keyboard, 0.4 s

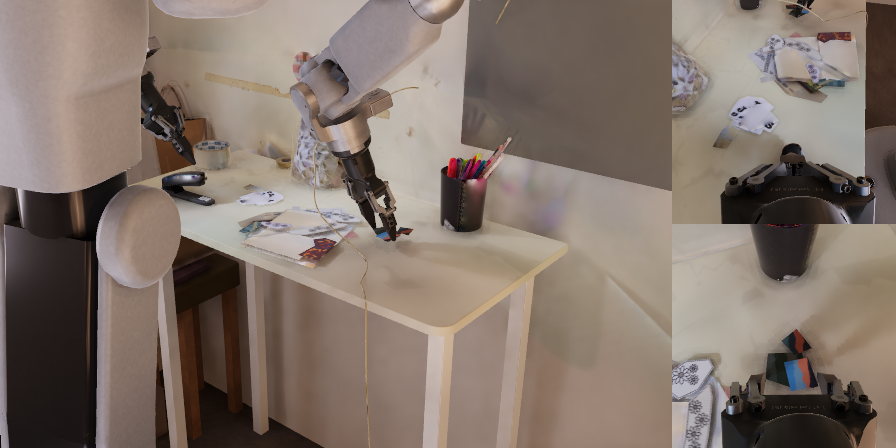R 83 562 1302, 33 93 19, 51 0 -86, 60. L -283 512 1530, 58 77 -29, -44 0 -90, 0. Camera 596, 0 39 92, 100 0 0

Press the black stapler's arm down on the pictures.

R> a40 r6 w22 q16 x41
